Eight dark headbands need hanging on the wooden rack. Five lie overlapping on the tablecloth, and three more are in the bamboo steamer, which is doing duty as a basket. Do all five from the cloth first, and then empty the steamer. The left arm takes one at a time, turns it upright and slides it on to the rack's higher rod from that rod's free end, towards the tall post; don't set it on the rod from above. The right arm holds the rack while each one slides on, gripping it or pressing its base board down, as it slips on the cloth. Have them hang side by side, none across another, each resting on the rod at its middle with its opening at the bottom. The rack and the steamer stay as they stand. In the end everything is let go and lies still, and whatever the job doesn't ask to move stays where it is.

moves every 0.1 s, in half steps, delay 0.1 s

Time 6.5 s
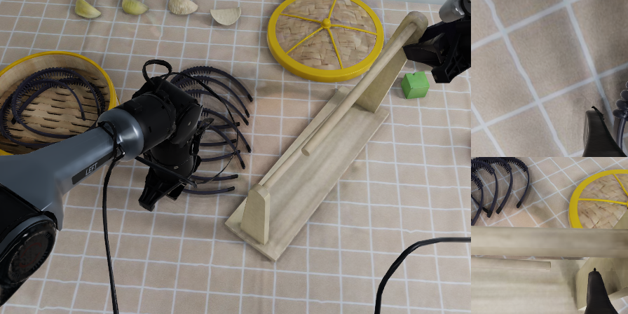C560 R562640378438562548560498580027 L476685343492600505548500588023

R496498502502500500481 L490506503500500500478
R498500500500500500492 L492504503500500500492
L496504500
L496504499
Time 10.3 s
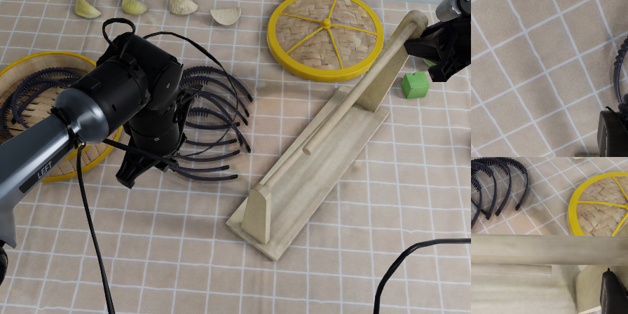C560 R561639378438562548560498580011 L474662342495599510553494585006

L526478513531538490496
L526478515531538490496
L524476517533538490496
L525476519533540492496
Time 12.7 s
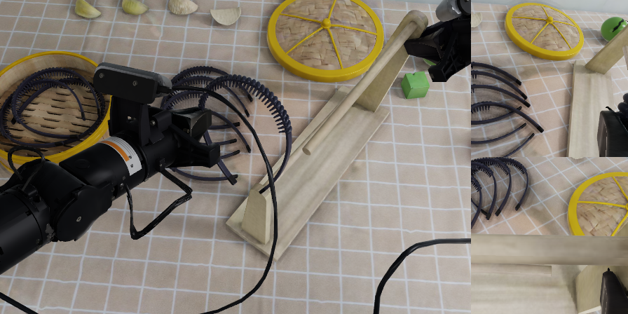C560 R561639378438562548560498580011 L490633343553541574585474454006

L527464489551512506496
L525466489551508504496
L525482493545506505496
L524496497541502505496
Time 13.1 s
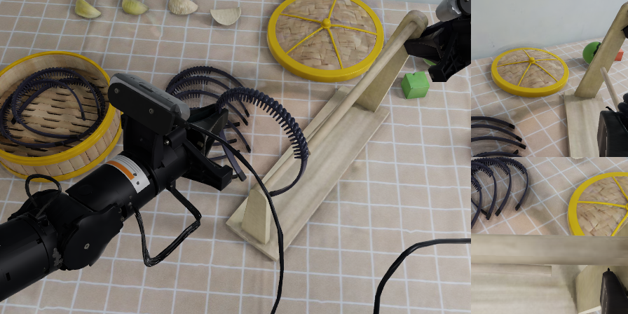C560 R561639378438562548560498580011 L495627341559523578581492441006

L525522505531498506496
L526542513527496507496
L529548521519496508496
L529548525515496508496
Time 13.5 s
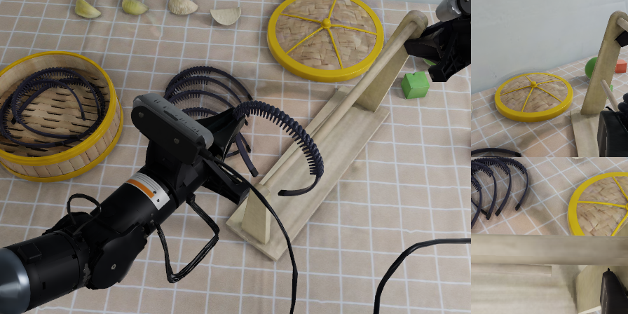C560 R561639378438562548560498580011 L500630341559512580580506440006

L537542524509498505496
L543532525506498501496
L550522528
L552518530
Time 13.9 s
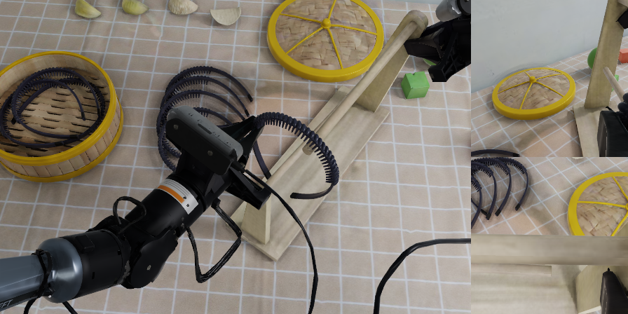C560 R561639378438562548560498580011 L507639344558512580579512441006

L553514538503498496496
L552512544
L553508556501498494496
L554504562503498494496
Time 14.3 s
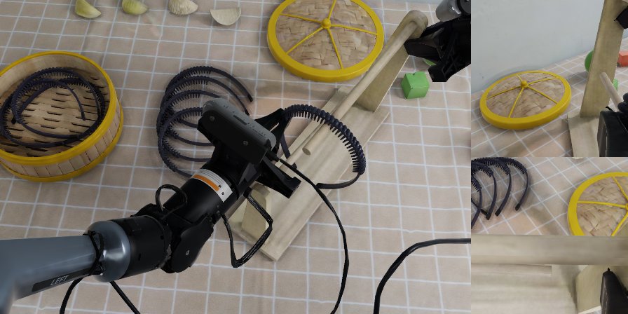C560 R561639378438562548560498580011 L516642350558511580580511441006

L551502570503496496496
L549502573504496498496
L546502577
L544500577504496500496
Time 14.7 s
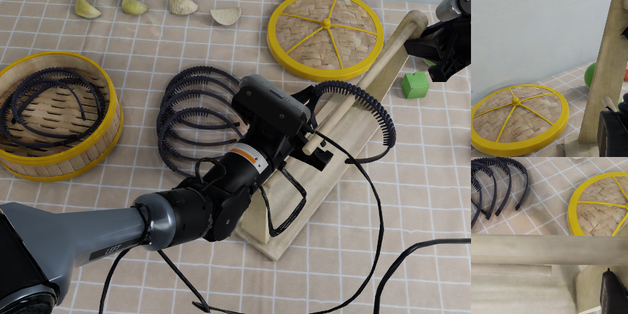C560 R561639378438562548560498580011 L526642361558508581580510441006

L541502574
L536502564500498500496
L529502553
L523504543498500498496
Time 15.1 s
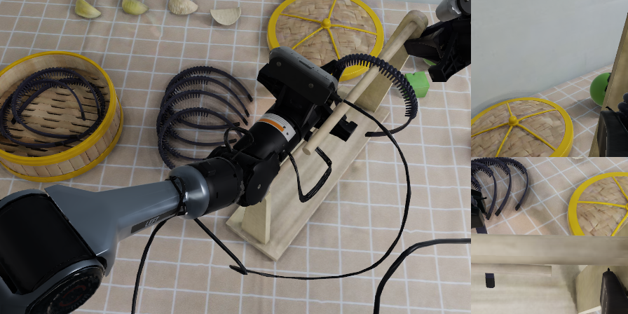C560 R561639378438562548560498580011 L534642371558508581580511441006

L519506536
L514508531
L509506525498498498496
L507508523
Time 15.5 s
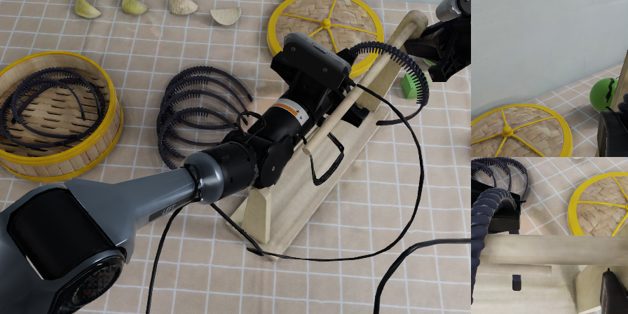C560 R561639378438562548560498580011 L539642376559508580580510440006

L502508518
L502508518500498498496
L504510518
L506510519500498496496
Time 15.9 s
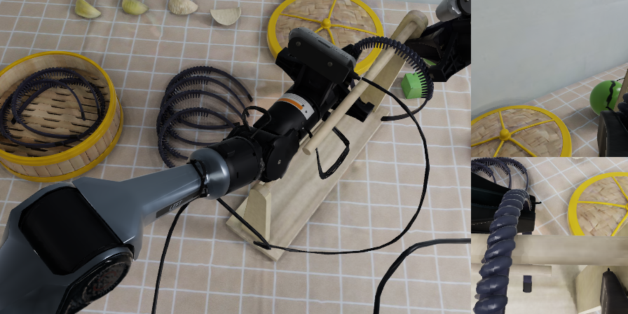C560 R561639378438562548560498580011 L540643378559508580580509441006

L504510516
L499510512
L495510509
L495510507
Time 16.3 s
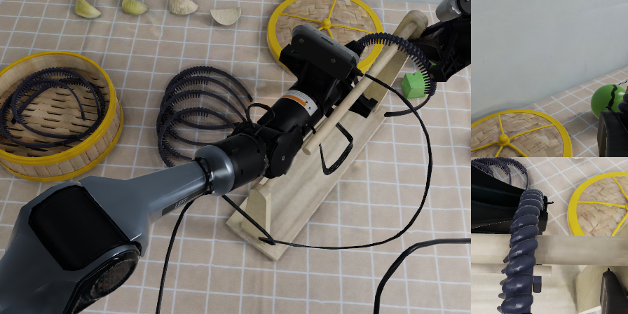C560 R561639378438562549560498580011 L542643380559507581580509441006

L495510507
L495510507
L495510507
L497508504
L497508504
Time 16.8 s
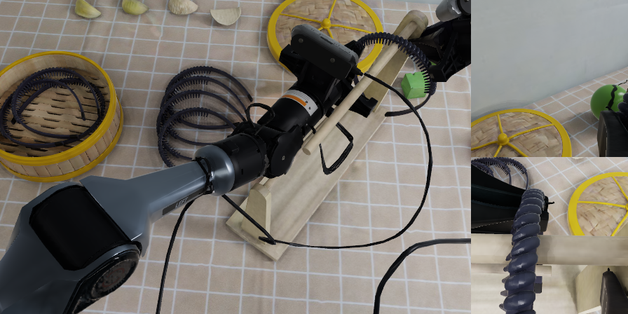C560 R561639378438562549560498580011 L541643380559507581580507441006

L496506502
L496506502
L498506502
L498506500
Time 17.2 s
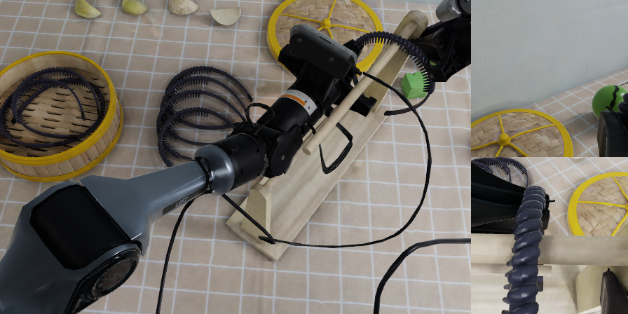C560 R561639378438562549560498580011 L541643380558507581581507441006

L500504500
L500506500
L500504500
L500504500
L500504500
L500504500
L500504500
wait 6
L500502498500500500520
L500502498500500500520
L500500498500500500513
L502482498
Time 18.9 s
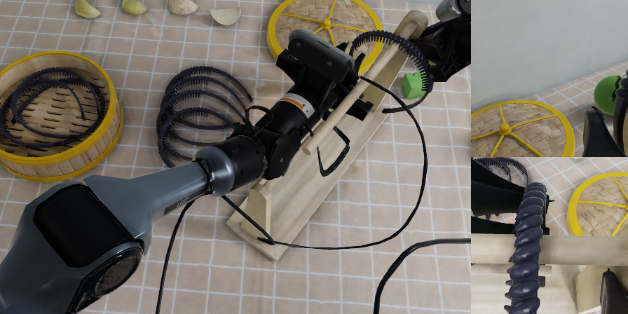C560 R561639378438562549560498580011 L541647381558510581581507441023

L502470498505500495500
L502472498505500495500
L490474483502502498500
L476478469498502502500
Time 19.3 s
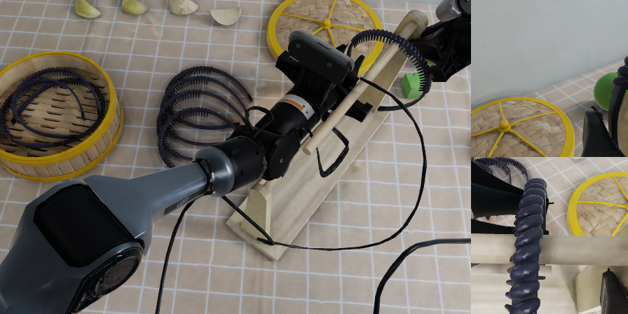C560 R561639378438562549560498580011 L540647380558510581581507441024

L454484455500500504500
L440488451505498505500
L451490464506498503500
L447490466508498501500
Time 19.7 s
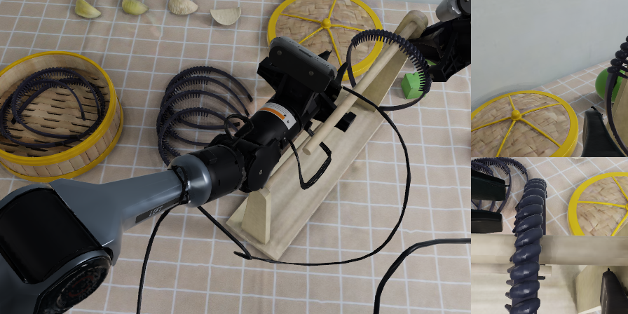C560 R561639378438562549560498580011 L533644374557512581581510442024

L439490463508498501500
L430490458506496499500
L424492459
L422496459500496496500
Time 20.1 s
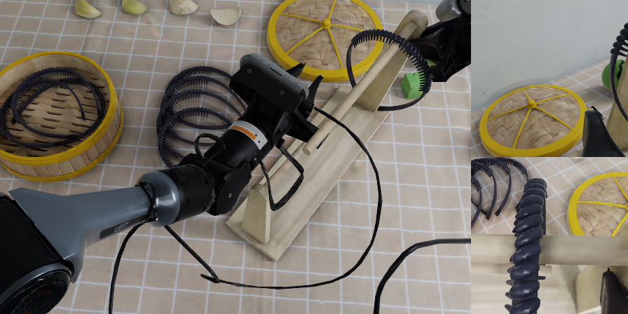C560 R561639378438562549560498580011 L522643367556510582581513443024

L422500459497496494500
L448500472498496496500
L446502474489496491500
L438506471482496488500
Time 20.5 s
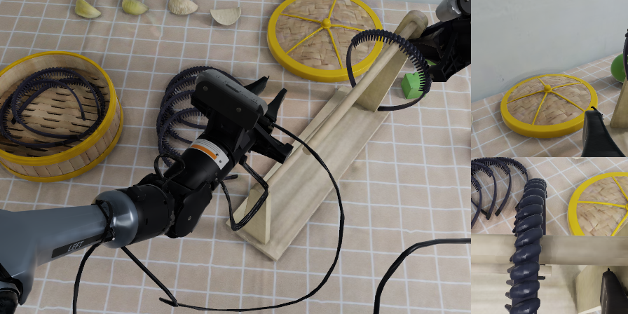C560 R561639378438562549560498580011 L511642361554510584583510446024

L434510472478494487500
L439518475470494486500
L445524479462494485500
L452528486456492483500
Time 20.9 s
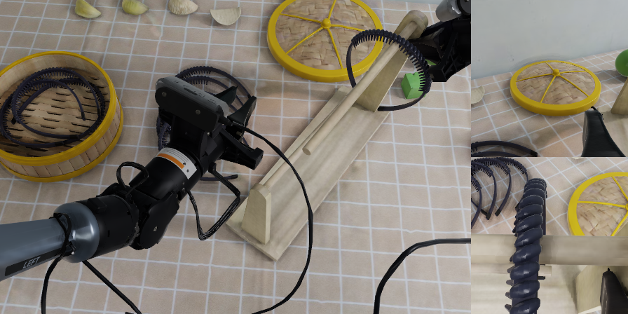C560 R561639378438562549560498580011 L500643357551516585586497449024

L461530491453490482500
L467530494455490481500
L471530497456488483500
L478526501456486483500
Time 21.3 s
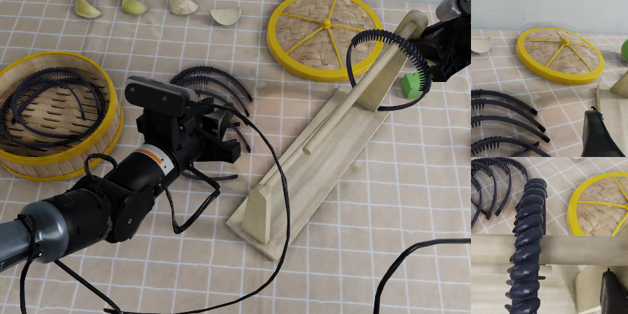C560 R561639378438562549560498580011 L493647356548532582587476458024

L482522502458486483500
L484518504457484481500
L483520506457482481500
L485520506458480483500
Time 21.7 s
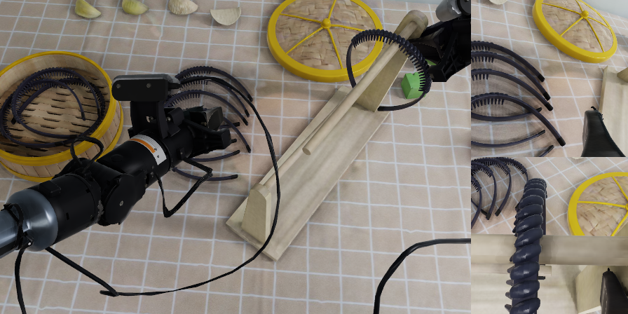C560 R561639378438562549560498580011 L490650356545545577587461472024

L487520506458480485500
L488522503458480487500
L488528503456478487500
L488532501456474487500
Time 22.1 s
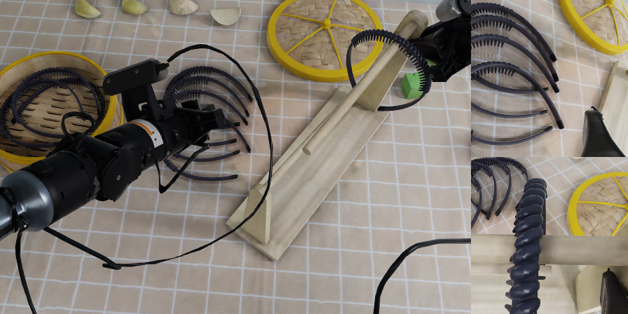C560 R561639378438562549560498580011 L487652357541559570585448494024

L488532501456474487500
L486532502456474489500
L486532500459474493500
L489532495457472491500
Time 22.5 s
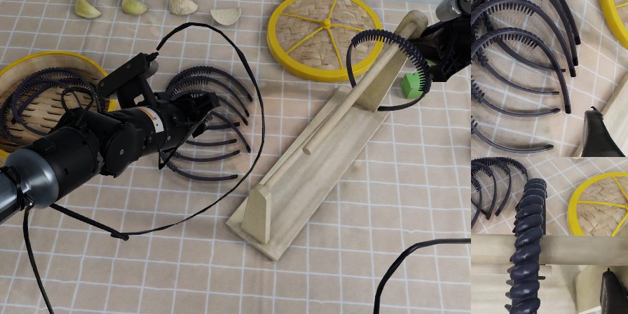C560 R561639378438562549560498580011 L485656357536571561580443519024

L489530495457470491500
L487530494459472495500
L485530494459470495500
L487530490459470497500
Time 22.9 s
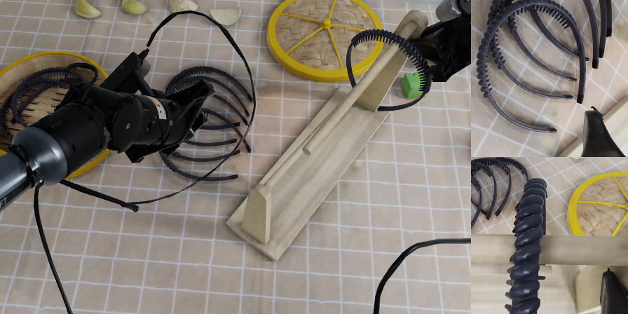C560 R561639378438562549560498580011 L484659356531581549572446544024

L485530490459470497500
L486528488460468499500
L486528486460468499500
L486528484460466501500
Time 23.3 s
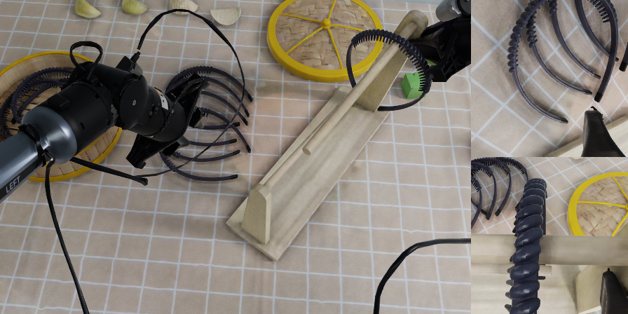C560 R561639378438562549560498580011 L482662354526590536561456566024

L486526484460466501500
L486526482460466501500
L486524482462468503500
L490520485470476502500
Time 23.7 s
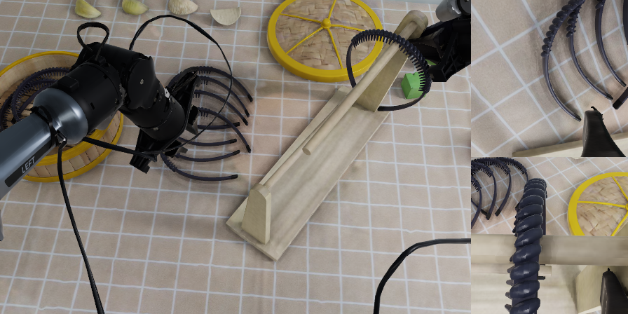C560 R561639378438562549560498580011 L481664353521595524549469581024

L492518485472478501500
L492518483472476501500
L494518485476480501500
L494518485476480501500
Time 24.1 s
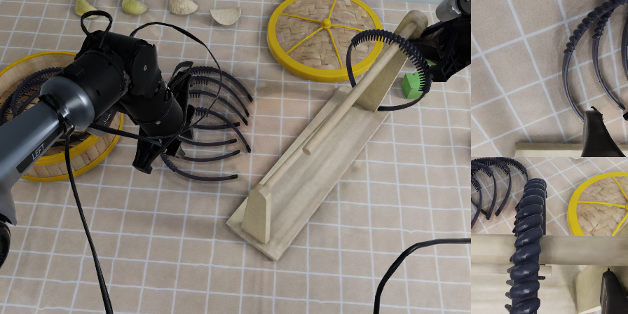C560 R561639378438562549560498580011 L479666351517598512537482591024

L494516485476482503500
L494514487478484503500
L496512486480486502500
L499510490486490502500
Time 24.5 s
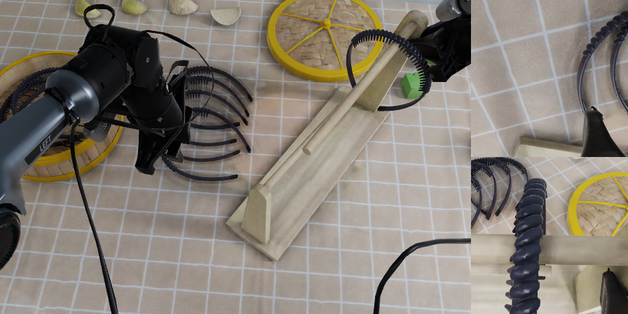C560 R561639378438562549560498580011 L479668350516599505529491595024

L499510492490494501500
L499508492494498501500
L499508494
L499508494
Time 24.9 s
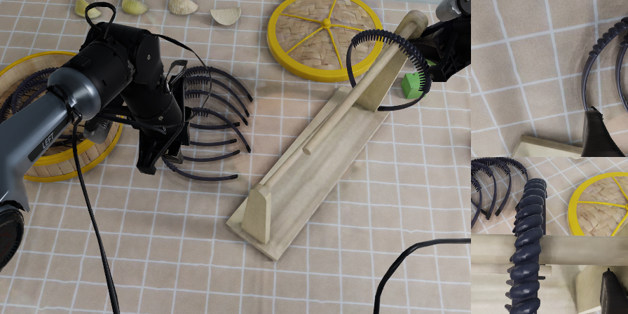C560 R561639378438562549560498580011 L478668349515599502526494596024

L499508494
L500504496
hold
hold
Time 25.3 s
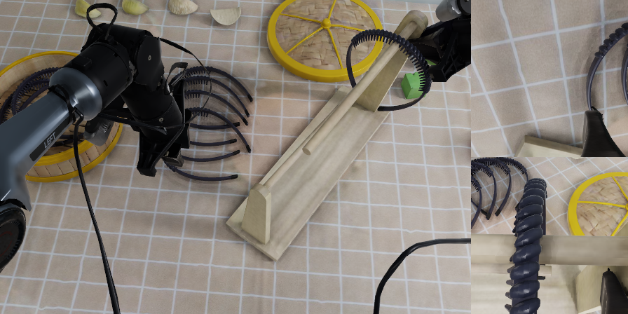C560 R561639378438562549560498580011 L478669349515599500526496597024

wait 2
L506528499
L512558499
L516578498
L516582502502500498500
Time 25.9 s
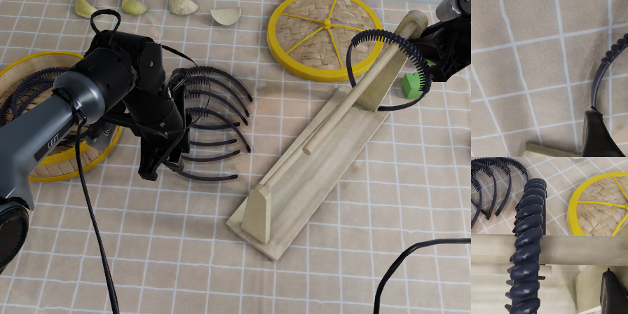C560 R561639378438562549560498580011 L478673348515599499525497597024

L518566500
L516550500
L514536498
L510528499
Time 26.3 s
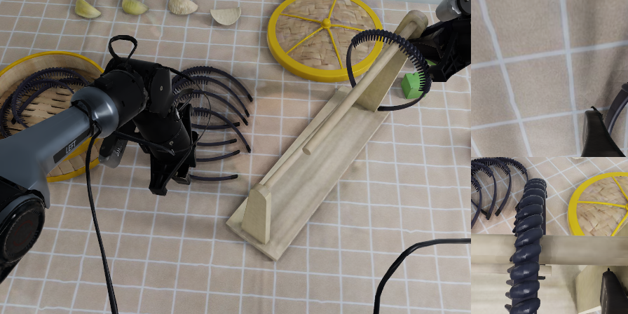C560 R561639378438562549560498580011 L480684349515599499523497597024

L508522497
L507518495
L507514495
L507510495
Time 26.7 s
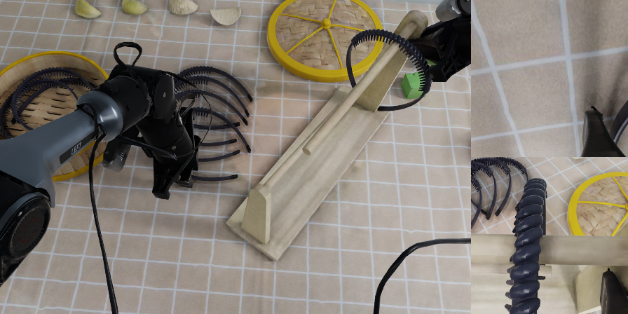C560 R561639378438562549560498580011 L481686349516599500523497597024

L505508495
L505508495
L505508495500504500477
L505508495500504500477
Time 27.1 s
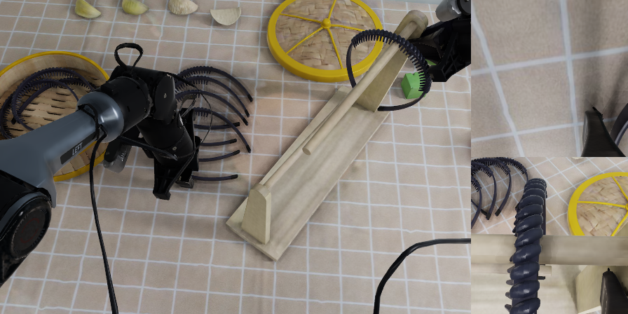C560 R561639378438562549560498580011 L481687349516599500523497597017

L503508496500504500491
L502506498
L502506498
L502506498
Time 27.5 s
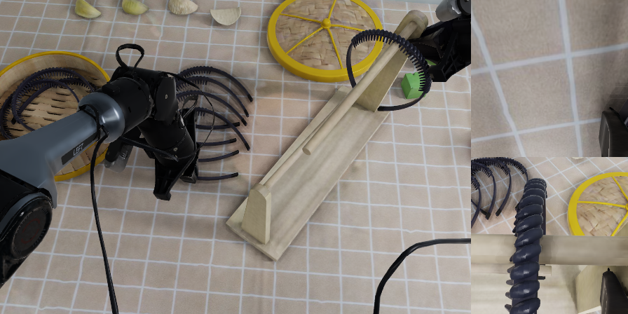C560 R561639378438562549560498580011 L481687349516599500525496597003

L502492498
L500478498
L500464498
L502448498
L498422498
L496402497
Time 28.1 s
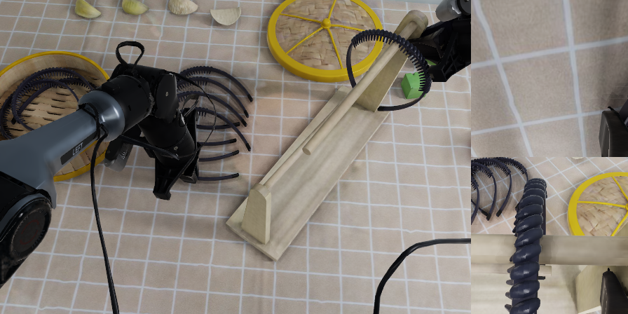C560 R561639378438562549560498580011 L482686348516599498525498597003

L491400493
L487406492
L487424494
L485438494
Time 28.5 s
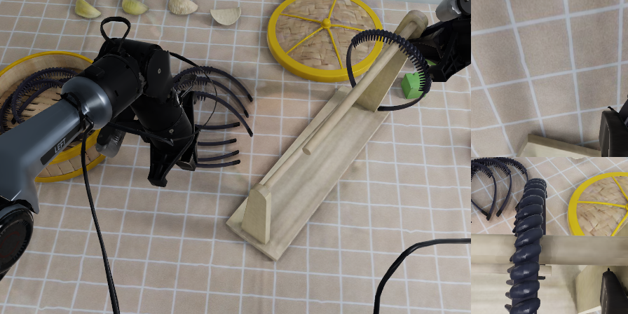C560 R561639378438562549560498580011 L482673347517598498525497597003

L488456497
L488468501
L491474505
L491476505
